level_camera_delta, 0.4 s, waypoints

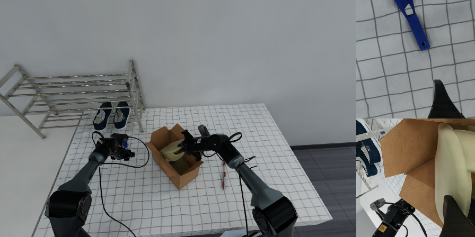R 21 667 433, -60 71 37, 46 69 -56, 16. L -272 802 456, 4 96 29, 100 -1 -9, 40. Camera 926, 1 74 67, 100 -1 0

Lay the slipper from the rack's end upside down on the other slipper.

R494504509499500497484 L500500500500500500499
